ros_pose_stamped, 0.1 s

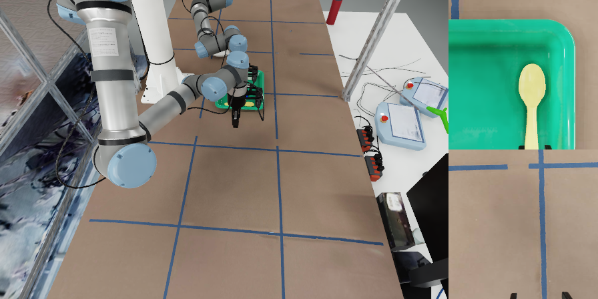R 404 -371 160, 0 -1 -100, 0 -100 1, 47. L 391 -108 67, 0 0 -100, 0 -100 0, 23. Camera 435 -1116 982, -7 58 -81, 100 9 -2
right_pose: {position: {x: 0.4036, y: -0.3712, z: 0.1597}, orientation: {x: 1.000, y: -0.002, z: 0.000, w: 0.004}}
right_gripper: {position: 0.0466}
left_pose: {position: {x: 0.3914, y: -0.1082, z: 0.0673}, orientation: {x: -1.000, y: 0.001, z: -0.002, w: 0.002}}
left_gripper: {position: 0.0230}

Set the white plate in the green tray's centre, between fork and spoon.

right_pose: {position: {x: 0.4036, y: -0.3713, z: 0.1597}, orientation: {x: 1.000, y: -0.002, z: 0.000, w: 0.004}}
right_gripper: {position: 0.0463}
left_pose: {position: {x: 0.3945, y: -0.1063, z: 0.0914}, orientation: {x: -1.000, y: 0.000, z: -0.003, w: 0.003}}
left_gripper: {position: 0.0228}
